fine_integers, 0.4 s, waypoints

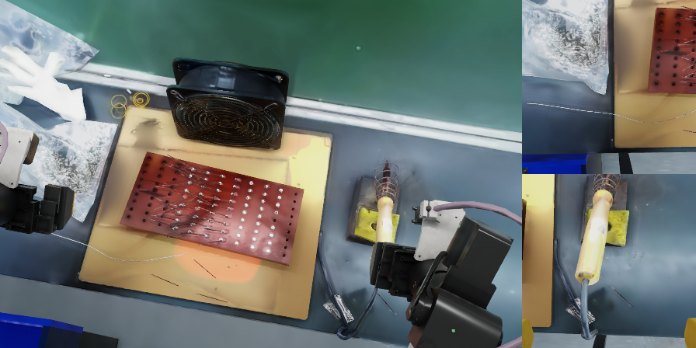R 278 -286 294, 47 4 -88, 3 -100 -3, 75. L 276 276 307, 45 0 -90, 0 -100 -1, 94. Camera 95 -97 1102, 32 6 -95, 17 -99 0
27788,-28610,29369,-30164,-378,-7532,7500,27572,27562,30730,-30526,101,-7170,9400

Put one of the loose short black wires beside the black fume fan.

25555,-30658,24740,-28754,-3670,-8534,5232,27572,27562,30730,-30526,101,-7170,9400
